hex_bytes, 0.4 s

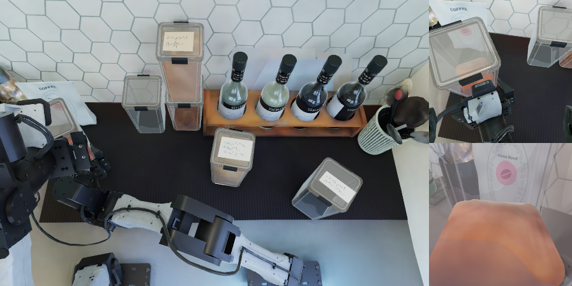R -348 762 295, -50 29 82, 85 2 52, 92. L -281 526 227, -13 72 68, 98 0 19, 98. Camera 881, 4 91 41, 100 -4 0

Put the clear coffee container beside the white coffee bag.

71D8F78575678208DC4DB800800800800800800002
